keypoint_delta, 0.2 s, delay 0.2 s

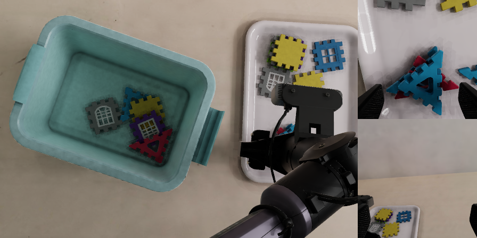R 381 504 -90, -7 12 99, 99 12 6, 100. L 207 693 -11, 2 100 8, 99 -1 -11, 75. Camera 729, 7 100 5, 100 -7 0

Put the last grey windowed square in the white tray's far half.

R500500500500500500500499500 L475440494507499501500501512
